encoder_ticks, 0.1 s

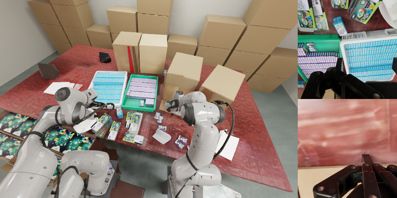R joints -1 31 5 -119 -5 149 25, 580 -270 13, -2 0 -100, 33 94 -1, 0. L joints 3 -62 7 -161 4 127 6, 353 360 394, 47 2 -88, 2 100 3, 88. Camera -114 -45 1078, 64 4 -77, 9 -100 2
2032,2406,2104,697,1987,3746,2337,0,2082,1342,2126,216,2095,3497,2122,88

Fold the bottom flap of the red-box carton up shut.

2026,2378,2108,686,1986,3740,2321,0,2082,1342,2126,216,2095,3497,2122,88
